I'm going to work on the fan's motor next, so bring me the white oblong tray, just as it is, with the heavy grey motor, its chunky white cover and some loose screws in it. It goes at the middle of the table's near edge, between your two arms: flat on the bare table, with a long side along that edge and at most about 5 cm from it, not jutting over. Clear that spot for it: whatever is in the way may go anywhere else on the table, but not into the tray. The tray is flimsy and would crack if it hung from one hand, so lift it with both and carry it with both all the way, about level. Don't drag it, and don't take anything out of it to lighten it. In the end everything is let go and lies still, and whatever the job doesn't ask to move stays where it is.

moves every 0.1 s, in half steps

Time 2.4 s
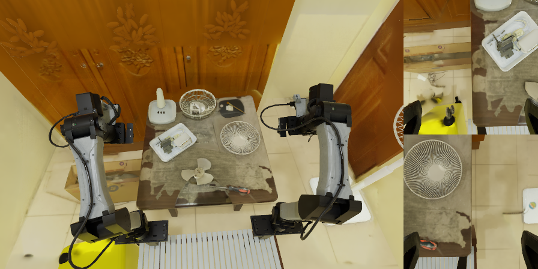C556 R585665364497590544600500506098 L423660354496587549600501505098

R495506496500494500500 L512506500499496498500
R489514493500490500500 L522514498499492498500
R474526483499476498495 L549530496497478495500
R461530474503464498495 L571536495499468494500
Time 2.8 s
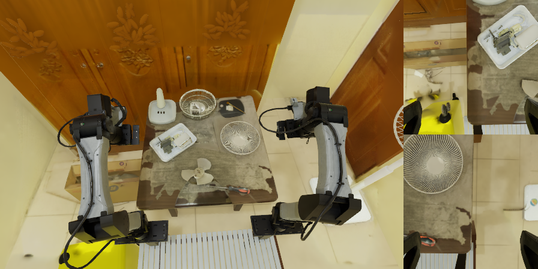C556 R584670363496592539599501510095 L430665354497589545600500506098

R439542460505446497491 L592548489499452491491
R425552452506434499494 L601558489498438489491
R415562448506424499490 L606566490497426488491
R413568448504420500493 L605568496499418487495
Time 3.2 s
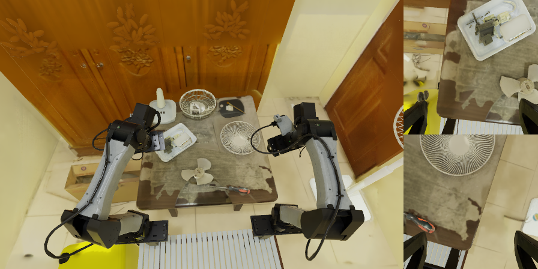C556 R573682355485593534592500540083 L451676351493592538597498524087

R410572444503418498490 L605572500499416487493
R410572444504416500493 L608574501499416487495
R413572445504418500490 L612572500502416487492
R413572445503418501493 L617574500501418486494
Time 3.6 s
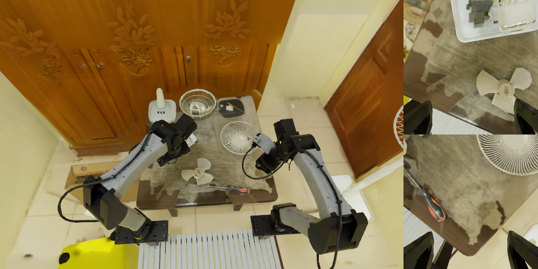C556 R559697346475594523567500574070 L471691349483595527584499554077

R415572444503420501490 L619572503502422485493
R417574443501422502493 L622564506506424483500
R425572449502430503492 L609564507508434481495
R436570455500438504495 L597572507506444483500
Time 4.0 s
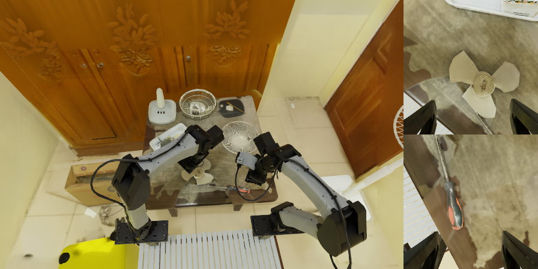C556 R547711337469594511533499594059 L489705349479595521563497578070

R451562464499452503500 L567568507503458486500
R462556472497462502500 L548564506503472489500
R475536482499476503500 L527546502502482492500
R484524489499486505500 L513540495498490497500
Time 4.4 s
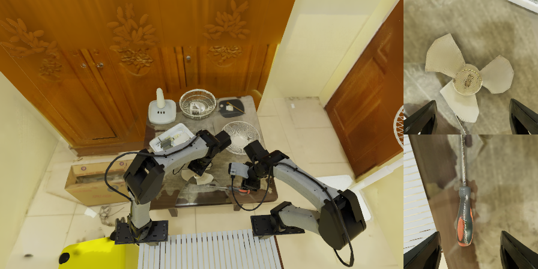C556 R543720334469595505517500599058 L495715351481596520551492586069

R487510494501492506500 L508528493
R488502496499492505500 L508518493
R490498495499494505500 L506512494
R489496497499494505500 L506510494
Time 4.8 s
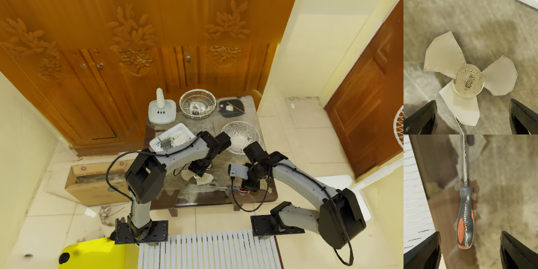C556 R543722333469595505515500599058 L495716351480596519550493586069

R489496497501494506500 L506510494
R489496497501494506500 L506508494
R491496496500496504500 L506508494
R493496497 L504506495
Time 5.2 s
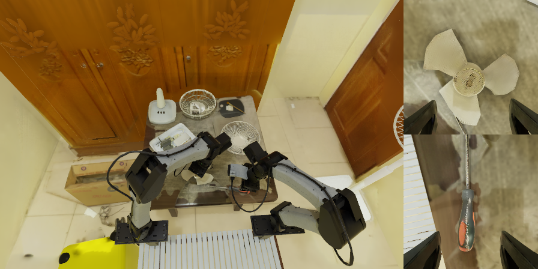C556 R542721333467594504514501599058 L496717350481596519550493587069

R495498499 L502502499
hold
hold
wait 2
R501508502 L501508502
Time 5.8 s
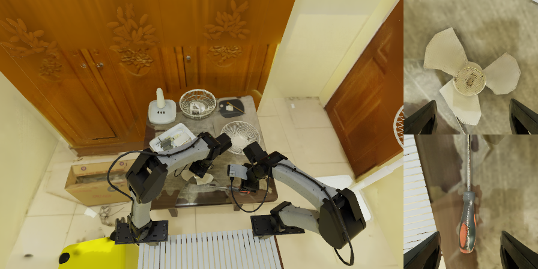C556 R541721333466594504513500599058 L496718350481596519550493587069

R502516499 L501518502
R504540495 L500542500
R505558492497504499500 L499560498
R507568489496504498500 L495568496
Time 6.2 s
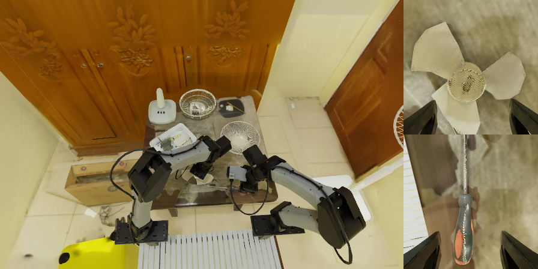C556 R541728333465593507513498599058 L497725351482596519549492587069

R508570486493504497500 L495566496
R509558488493504497500 L495552496
R509550488493504497500 L496542498
R507534491495504499500 L498528497
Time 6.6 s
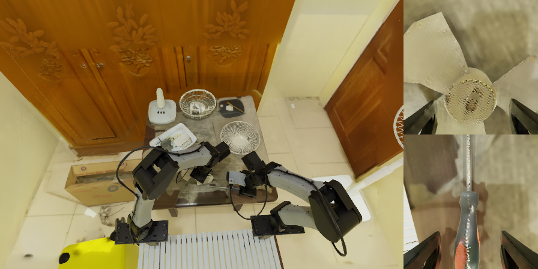C556 R541736332465593506513498599058 L497734351481596519549493587069

R505526492493504497500 L499520498
R504514495495504499500 L499510498
R504510495495504499500 L499504498
R504506495496504498500
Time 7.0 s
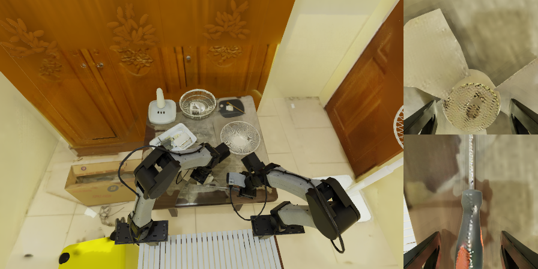C556 R541738332465594506513499599058 L497736350481596518549493587069

R503506498496504498500
R503506498496504498460 L499502498500500500460
R503506498496504498460 L499502498500500500460
R503504498497504499464 L500500500500500500460
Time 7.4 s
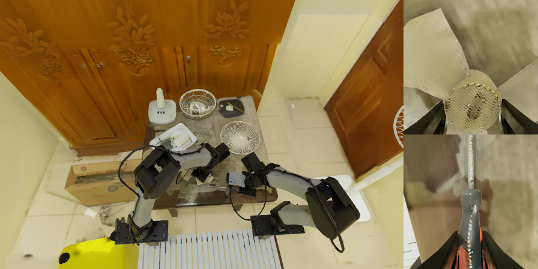C556 R541738332465594505514500599022 L497736350481596518549493587051

R503504498497502499478 L499500498500500500460
R503504498499502498479 L500500500500500500460
R503504498499502498479
R503496498 L500494500
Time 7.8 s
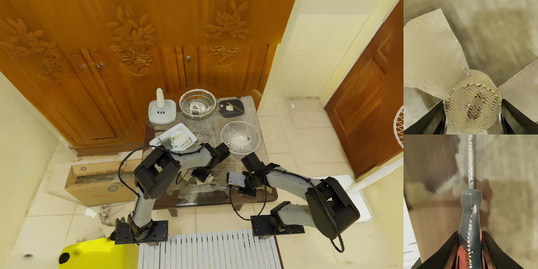C556 R541738332465594505515500599022 L497736350481596518549493587051

R503490498 L499486498
R503474498 L500470500
R501458502 L503456501
R496452512 L506450506
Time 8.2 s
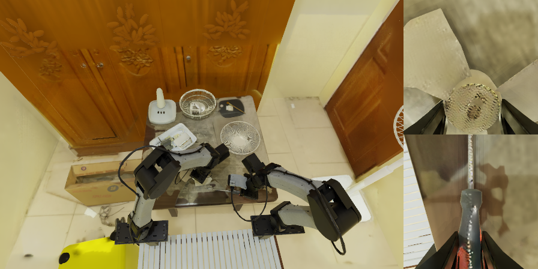C556 R544738327469595499515506599022 L494735348477596515550498587051

R487446529513500506490 L518444515507500491490
R483452534514498508490 L519448516508500490490
R484460531514498508490 L519454516507500489490
R484466528513498506490 L516460516508500490490
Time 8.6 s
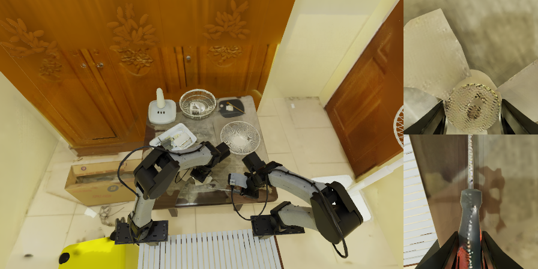C556 R543736328468595500515506599022 L495733349477596515550498587051

R485468525513498506490 L516462516508500490490
R486466527513498506490 L516462516508500490490
R486466527513498506490 L516462516508500490490
R488474523510500505490 L513468513507500491490
R494486513507498503490 L507480508504500495490
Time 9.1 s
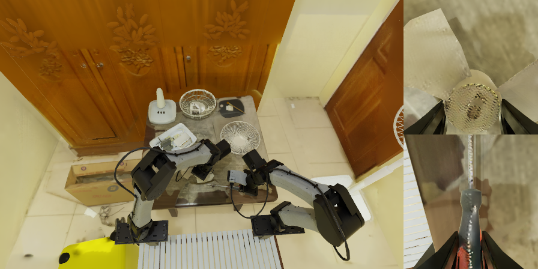C556 R542732331466594504515502599022 L497729350481596518549493587051

R499494505 L501494502
R499496503
R499496503
hold
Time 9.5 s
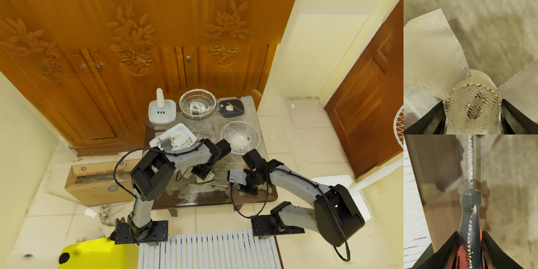C556 R542731331466594504514501599022 L497728350481596518549493587051

hold
hold
hold
R508502505500506500490 L482508490499510503490
R512502509500510500490 L467518480498520504490
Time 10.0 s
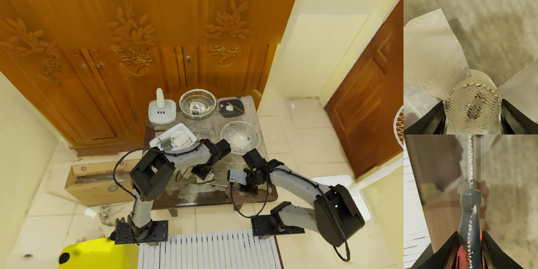C556 R542731332466594505515500599022 L496728350482596519551493586051

R528512504496518498490 L434518465497542507490
R542524496492522495490 L413516459495560508490
R554526500491530496490 L398512451495580508490
R563528504490534495490 L393512450495592508490
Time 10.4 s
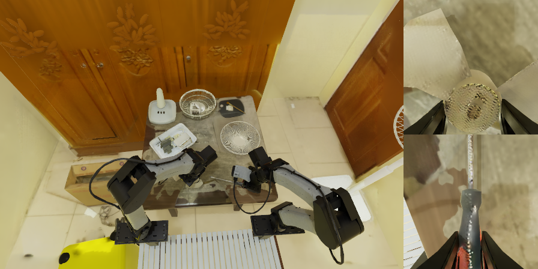C556 R547731336466594510528500596022 L484729343489596524572491569051

R569532510488540496490 L394516447495602510490
R572536515489544497490 L396518448493608511490
R567540511489542497490 L399520456495612510490
R561544505487540498490 L402522461495616510490
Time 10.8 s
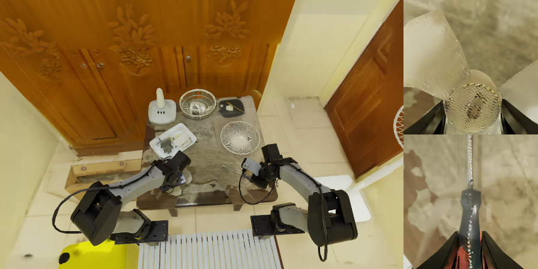C556 R558732342470594518550499587022 L466729337500596527595491531051

R552546497486534497490 L407524462493620509490
R544548492486530497490 L412524462492622507490
R532548483486522497490 L427534460489618504490
R523548477486516499490 L440542462488614500490
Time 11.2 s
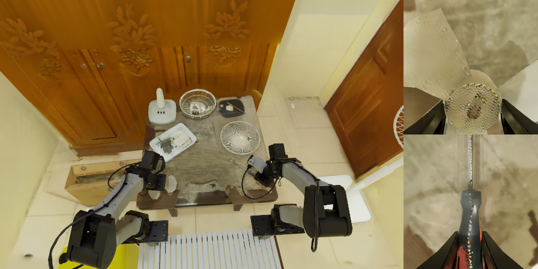C556 R564735346473594522561499579022 L448730334509597523599494486051

R514546473486512499490 L466548471493594497490
R508544470487508498490 L485550479497574495490
R503538470488506500490 L503544482499550494490
R504536467486506499490 L508536481496532493490
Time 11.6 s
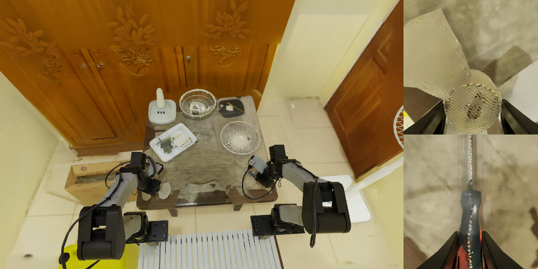C556 R565738346474594522563499578022 L444735333515597519590494456051

R498518480491502501490 L512514493500520496490
R492502495498500501490 L510496505502512496490
R492502495499500503534 L509496507502508496518
R495502496499502503534 L507496508502504496518
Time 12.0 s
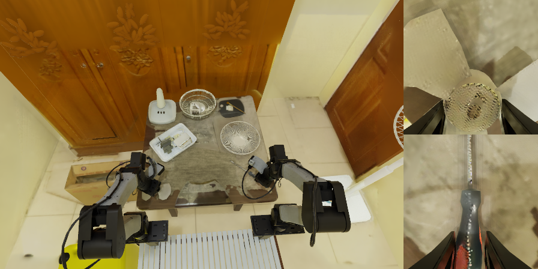C556 R565738346474594522563499578042 L444735333516597519588495452059

R497502495498502501525 L508498505502504496515
R497504495 L508500505
R496504493 L507500503
R496504493 L507502503
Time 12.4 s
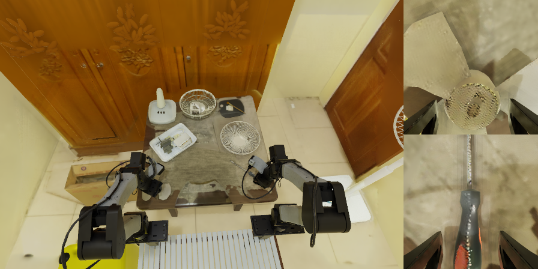C556 R565738346474594522563499578055 L444734333517597519588495452067

R496480505501500502500 L507478512505504497500
R498458515507500503500 L505454520510502497500
R497430518510500501500 L503430517508502498500
R497414514508500502500 L502418508506502499500
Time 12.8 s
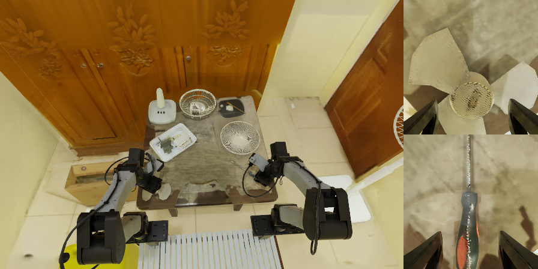C556 R565731346474594523563499578055 L445726335518596521587495451067

R498424501501500502500 L501428497500502500500
R499440494497500502500 L500442493496500500500
R497456495 L500458493
R498462501 L501464497
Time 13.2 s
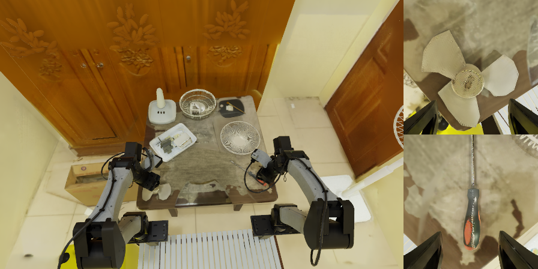C556 R565721345474594520563501578055 L445717334518597519587493451067

R497474507 L500478500
R499486505 L499490503
R498496504
hold
R498496501
R498496501
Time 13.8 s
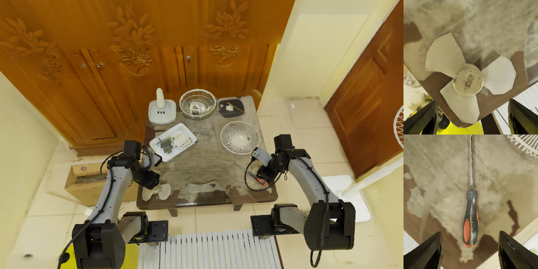C556 R565719345473594521563500578055 L445715334518596520587494451067

hold
hold
hold
hold
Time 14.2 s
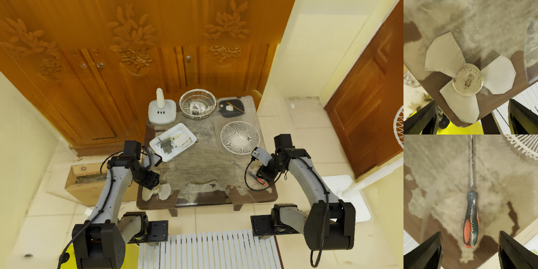C556 R565718346473594521563501578055 L445715334518596519587494451067

hold
R485500502502494499500 L500500507499502498500
R472498503503490498500 L500500516
R435494509507478496500 L499500538500506493500
R410488514510470494500 L498500555503508489500
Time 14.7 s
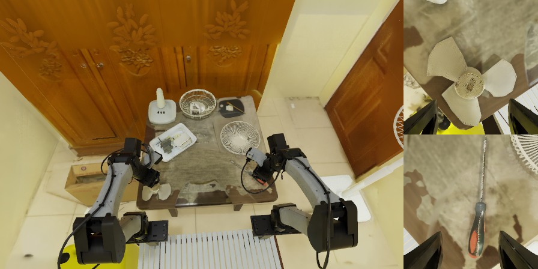C556 R557717346470593521554498584055 L445714338520596518586492450067

R381488515513460490494 L497498581505510485492
R368492516512458486494 L498496594506514483492
R360492519514456485493 L499496608507516480490
R359492522517456485500 L500496612507518477494
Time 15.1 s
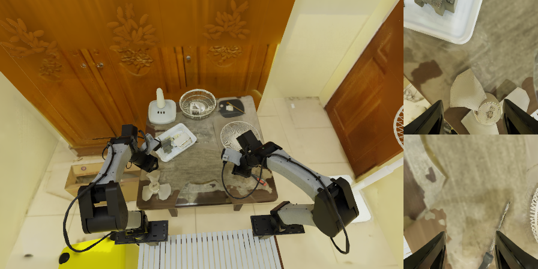C556 R531714348467593518525490596047 L444714354528594519583486445056

R358492524519454484494 L500496617507518477491
R356494524519452484500 L499496619508520474494
R353494527521448485494 L499496619508520474492
R352494526524444486500 L500498617508520474494
